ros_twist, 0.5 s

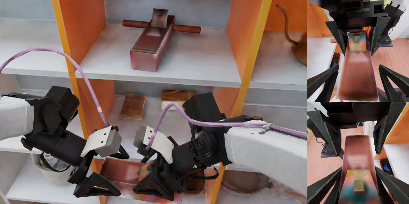R 192 3 152, -2 81 -59, 100 -4 -9, 62. L 192 53 160, -3 -82 -57, -100 2 2, 89. Camera -132 -48 617, 78 7 -62, 8 -100 0

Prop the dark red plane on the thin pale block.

right_twist: {linear: {x: 0.001, y: 0.001, z: 0.000}, angular: {x: 0.00, y: -0.02, z: 0.00}}
right_gripper: {position: 0.021}
left_twist: {linear: {x: -0.011, y: 0.077, z: 0.024}, angular: {x: 0.13, y: 0.06, z: -0.04}}
left_gripper: {position: 0.089}
